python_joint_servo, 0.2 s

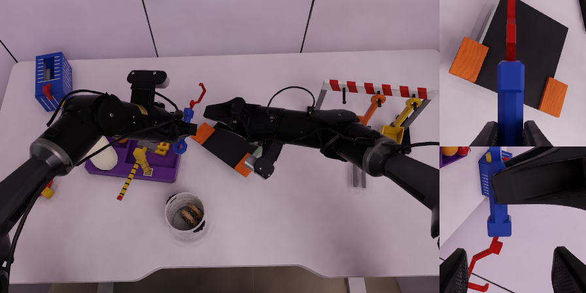R joints 26 100 -60 -78 -39 -48, 350 23 245, 35 87 -34, -10 40 91, 47. L joints -23 90 -69 -22 44 1, 346 94 212, 33 -45 -83, -32 -88 35, 13. Camera -6 7 850, 44 2 -90, -1 -100 -3
right.servo_j([0.452, 1.744, -1.050, -1.368, -0.677, -0.837])
right.gripper.move(0.047)
left.servo_j([-0.406, 1.576, -1.212, -0.379, 0.772, 0.026])
left.gripper.move(0.013)

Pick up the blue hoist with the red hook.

right.servo_j([0.445, 1.795, -1.097, -1.391, -0.695, -0.848])
right.gripper.move(0.046)
left.gripper.move(0.000)
